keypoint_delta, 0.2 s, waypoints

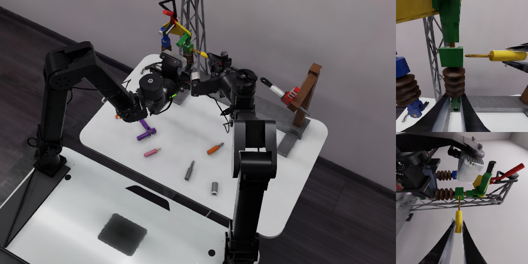R 39 926 902, -46 2 89, 1 -100 3, 11. L -24 993 944, 53 -2 85, 85 -1 -53, 17. Camera 1233, 0 82 57, 100 0 0

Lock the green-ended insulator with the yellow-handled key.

R499501501499489501499511500 L500500500486500509514500491
